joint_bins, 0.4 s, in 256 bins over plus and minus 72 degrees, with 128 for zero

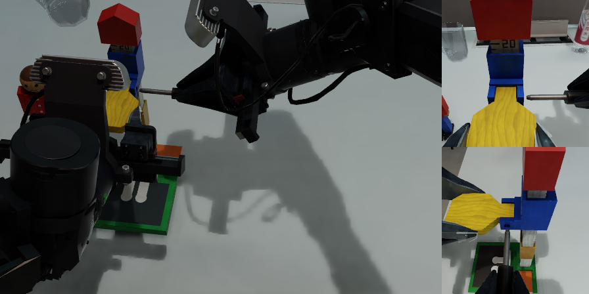R joints 26 118 97 -28 -49 -44, 411 36 172, 4 87 -49, 100 -4 0, 12. L joints -43 86 36 33 -38 -10, 372 110 171, 96 -5 -26, -5 -100 0, 45. Camera -31 -29 623, 63 5 -77, 7 -100 0

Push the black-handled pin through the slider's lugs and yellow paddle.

129 128 130 126 129 128 0 128 128 128 128 128 128 0
